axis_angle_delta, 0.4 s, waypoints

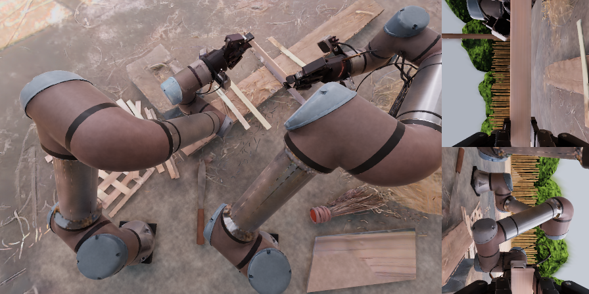R 537 -271 271, -35 94 0, 1 1 100, 27. L 682 -142 270, 66 -75 0, 0 0 -100, 26. Camera 178 -109 837, 24 5 -97, 7 -100 -4

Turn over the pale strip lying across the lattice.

right position: 0.0 0.0 0.0; rotation: 0.78 -0.27 0.57 0.1; gripper: 5.3
left position: 0.0 0.0 0.0; gripper: 0.0
